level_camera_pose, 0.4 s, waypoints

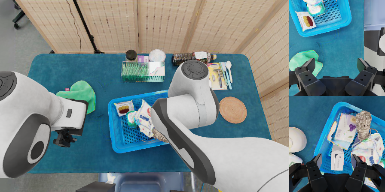R 130 681 212, -1 100 0, -82 -1 -57, 61. L -231 558 106, 2 100 0, -8 0 -100, 85. Camera 875, 1 93 37, 100 -1 0
R533670303499600500418499443061 L442640277502600500492500400085

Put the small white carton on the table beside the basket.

R528678309500600500414500448062
